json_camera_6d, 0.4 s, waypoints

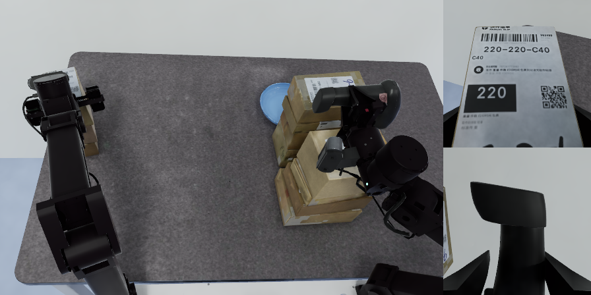R 251 -97 680, -13 -86 49, 0 -49 -87, 47. L -386 -120 867, -35 -36 87, 93 -28 25, 90. Camera 911, 11 -54 -84
{"right": {"position": [0.251, -0.097, 0.680], "rotation": [-0.992, 0.115, -0.061, -0.003, -0.490, -0.872], "gripper": 0.047}, "left": {"position": [-0.386, -0.120, 0.867], "rotation": [-0.152, -0.890, -0.429, 0.925, -0.281, 0.255], "gripper": 0.090}}

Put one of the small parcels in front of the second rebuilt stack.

{"right": {"position": [0.251, -0.097, 0.680], "rotation": [-0.992, 0.115, -0.061, -0.003, -0.490, -0.872], "gripper": 0.002}, "left": {"position": [-0.386, -0.120, 0.867], "rotation": [-0.153, -0.890, -0.429, 0.925, -0.282, 0.255], "gripper": 0.037}}
